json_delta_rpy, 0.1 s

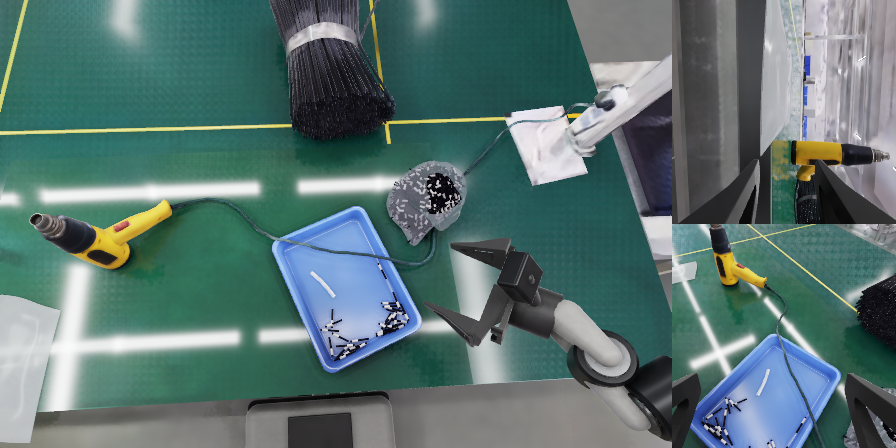R 425 -196 342, 50 77 -40, 84 -54 0, 89. L 193 547 24, 94 33 -11, 11 1 99, 35. Camera 340 -22 852, 32 -6 -95, -8 -100 3

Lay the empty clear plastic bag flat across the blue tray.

{"right": {"grip": 1.00}, "left": {"position": {"x": -1.2, "y": 2.4, "z": -1.5}, "rotation": {"roll": 0.0, "pitch": -0.2, "yaw": 0.4}, "grip": 0.40}}
